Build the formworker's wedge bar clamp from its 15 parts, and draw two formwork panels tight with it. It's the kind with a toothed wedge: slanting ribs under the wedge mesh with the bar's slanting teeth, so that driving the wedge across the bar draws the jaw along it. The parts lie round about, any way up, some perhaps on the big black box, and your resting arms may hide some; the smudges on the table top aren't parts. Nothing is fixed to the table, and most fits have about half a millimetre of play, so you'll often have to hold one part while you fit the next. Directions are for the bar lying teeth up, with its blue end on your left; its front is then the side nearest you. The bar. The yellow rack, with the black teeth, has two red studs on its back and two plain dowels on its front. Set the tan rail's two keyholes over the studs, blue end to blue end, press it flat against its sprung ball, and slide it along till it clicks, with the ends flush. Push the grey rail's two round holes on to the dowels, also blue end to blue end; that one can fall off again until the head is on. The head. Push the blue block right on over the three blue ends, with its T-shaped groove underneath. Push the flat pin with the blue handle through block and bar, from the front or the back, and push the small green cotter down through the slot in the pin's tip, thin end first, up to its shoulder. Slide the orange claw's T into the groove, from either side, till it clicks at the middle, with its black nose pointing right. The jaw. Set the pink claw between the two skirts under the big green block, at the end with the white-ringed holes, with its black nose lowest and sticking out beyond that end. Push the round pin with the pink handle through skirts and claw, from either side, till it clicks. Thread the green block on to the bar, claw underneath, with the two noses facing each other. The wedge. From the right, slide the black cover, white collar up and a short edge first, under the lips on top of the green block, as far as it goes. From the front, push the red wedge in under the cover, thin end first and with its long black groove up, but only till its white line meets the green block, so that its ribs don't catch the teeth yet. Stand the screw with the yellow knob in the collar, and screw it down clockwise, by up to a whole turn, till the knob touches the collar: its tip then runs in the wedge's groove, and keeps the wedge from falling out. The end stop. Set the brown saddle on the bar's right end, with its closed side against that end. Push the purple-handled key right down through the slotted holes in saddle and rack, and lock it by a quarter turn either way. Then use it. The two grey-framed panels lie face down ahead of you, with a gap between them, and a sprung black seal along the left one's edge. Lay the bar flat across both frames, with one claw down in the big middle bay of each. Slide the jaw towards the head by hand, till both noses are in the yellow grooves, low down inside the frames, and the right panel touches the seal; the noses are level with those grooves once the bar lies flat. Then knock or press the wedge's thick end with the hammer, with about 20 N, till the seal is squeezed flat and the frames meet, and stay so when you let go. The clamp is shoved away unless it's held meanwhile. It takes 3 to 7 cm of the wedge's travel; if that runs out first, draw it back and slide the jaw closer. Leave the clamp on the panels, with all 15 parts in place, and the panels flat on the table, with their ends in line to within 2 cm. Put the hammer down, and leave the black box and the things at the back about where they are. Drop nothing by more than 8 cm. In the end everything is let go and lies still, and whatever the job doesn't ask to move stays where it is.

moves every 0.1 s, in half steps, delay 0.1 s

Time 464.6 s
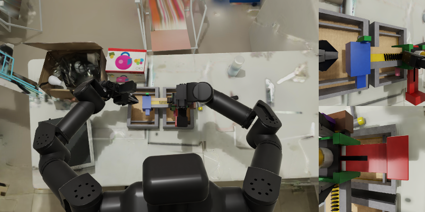C571 R521795358501597525400500501076e588725300 L467799359558582498498499400000e404725285

R496496503
R496496503
R496496503
R496496503
R496496503
R496496503
R499496502
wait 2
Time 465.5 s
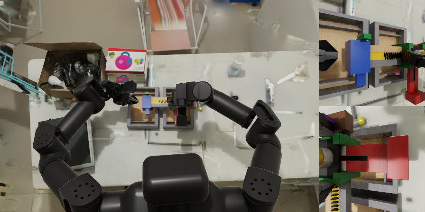C571 R520795359501597526400500502076e587725300 L467799359558582498498499400000e405725285

hold
R502518501 L503518499
R503536504 L506534501
R503548499 L506542497
R501544494 L506538497
R499532493 L504528497
R498526495 L504522497
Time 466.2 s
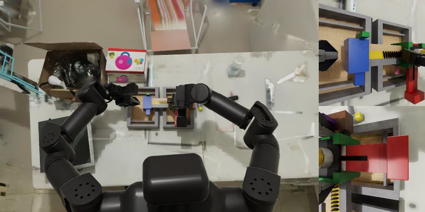C571 R521802360501597526400500502076e586726300 L469806359558582498498500400000e408727286

R498524495 L504520497
R500522496 L504518497
R500520496 L502516496
R500518496 L501516498
R498514495 L501512498
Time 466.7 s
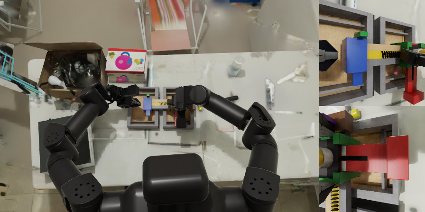C571 R521806360501597526400500502076e584727300 L470810359558582498498500400000e410729286

R500514496 L501506498
R500516496
R501514494
R498510495
R497506496
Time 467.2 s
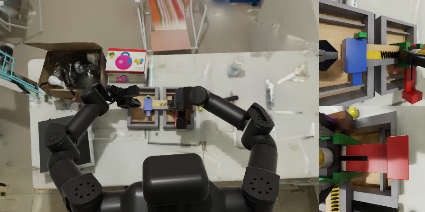C571 R521809360501597526400500502076e584728300 L470812359558582498498499400000e411730286

R500504496
R500504496
R500504496
R502506496
R502506496
R502506496
R502506496
R502506496
R501504498
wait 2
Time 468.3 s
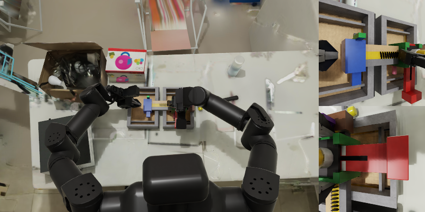C571 R521809359501597526400500502076e583728300 L470812359558582498498499400000e411730287

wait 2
R489500499 L512500500
R478500499 L523500499
R471500498 L529500497
R473500499 L529500497
R479500500 L524498497
R486500501 L519498499
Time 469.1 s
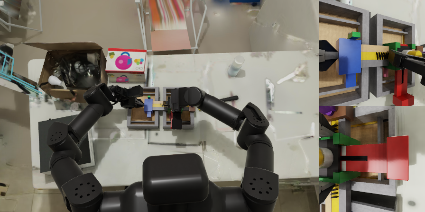C571 R516809359500597526400500502076e580729300 L474812359557582498498499400000e413730287

R487500502 L514498499
R486500501 L517498498
R482500499 L513496498
R481500497 L510496499
R483500498 L507496499
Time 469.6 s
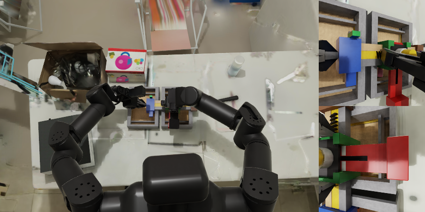C571 R513809360501597526400501502076e577729301 L476812359557582498498499400000e414731287

R483500498 L507498499
R483500498 L505498498
R483500498 L505496498
R489500499 L505496498
R489498499 L505496498
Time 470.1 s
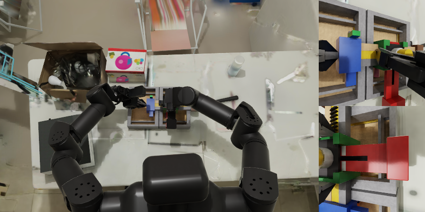C571 R510809360502597526400501502076e575729302 L477812359557582498498499400000e414731287

R490498497 L507496499
R490500497 L507496499
R492500498 L507498499
R492498498 L507498499
R490498497 L507496499
R490500497 L507496499
R492500498 L507496499
R492498498 L505498498
R490498497 L505498498
R490500497 L505498498
R492500498 L505498498
R496498498 L501496498
R500498496 L496498498
R500500496 L496498500
hold
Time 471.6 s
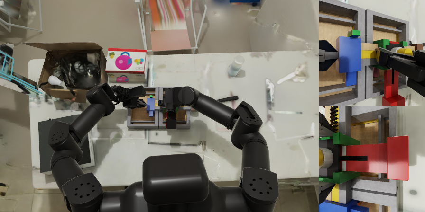C571 R510809360501597526400501502076e575729302 L476812359557582498497500400000e413730287

L496500500
L495500502
L495500502
L495502502
L495502502
L495500502
L497500501
L495502502
L495502502
L495500502
L497500501
R500500500500502500515 L488498500
R500500500500502500515 L481494501
R500452488500500500513 L470454502
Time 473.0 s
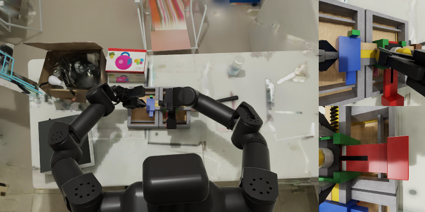C571 R510809359501597526400500502081e576729301 L476811358558582498497499400000e412730287

R503408477 L461416504
R516418488499512502500 L471438512
R525448500498522504500 L486480508
R537482504494532506500 L493502501
R540500506493536508500 L490502501
